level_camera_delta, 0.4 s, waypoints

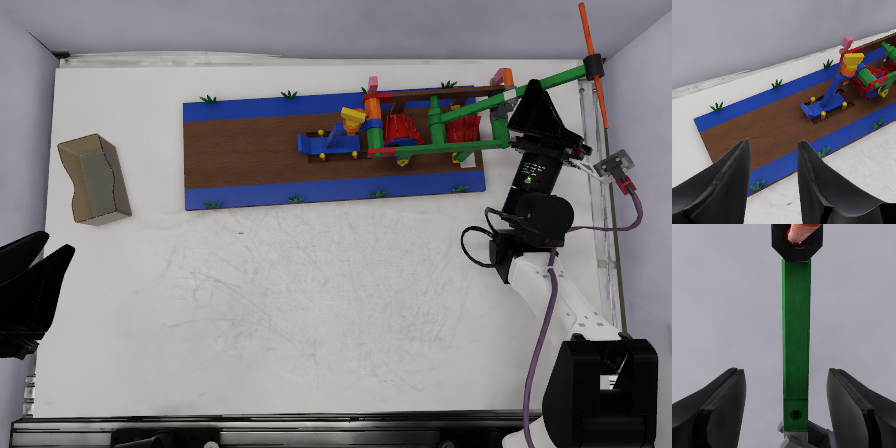R 318 606 278, 30 -30 91, 64 77 5, 47. L -270 397 30, 43 10 90, 90 -9 -43, 23. Camera 841, 1 99 13, 100 -1 0

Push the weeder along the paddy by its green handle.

R506500512499500500501 L500500500500500500501
